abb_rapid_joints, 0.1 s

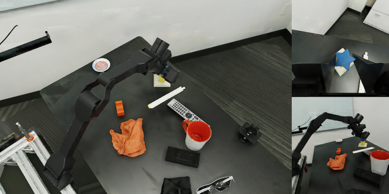R joints 8 137 118 -33 0 0, 607 87 77, 61 9 -79, 14 -99 0, 38. Camera 78 -380 936, 36 40 -84, 75 -67 0
MoveAbsJ [8.1,137.5,118.4,-33.2,0.0,0.0], vmax, fine, tool0;
g_MoveTo 37.5;

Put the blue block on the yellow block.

MoveAbsJ [8.1,137.4,117.1,-31.9,-0.1,0.0], vmax, fine, tool0;
g_MoveTo 26.4;
